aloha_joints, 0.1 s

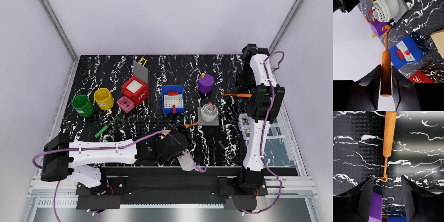R joints -6 139 131 -79 11 84, 476 -351 72, 2 -19 -98, -100 -2 -2, 40. L joints -79 81 57 -17 -26 81, 183 -45 191, 56 -58 -59, -25 56 -79, 16. Camera -176 11 952, 51 1 -86, 0 -100 -1
[-1.372, 1.407, 0.994, -0.301, -0.461, 1.418, 0.18, -0.109, 2.425, 2.290, -1.375, 0.193, 1.470, 0.47]

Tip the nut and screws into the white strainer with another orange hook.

[-1.372, 1.407, 0.994, -0.301, -0.461, 1.418, 0.00, -0.136, 2.461, 2.376, -1.450, 0.224, 1.532, 0.46]
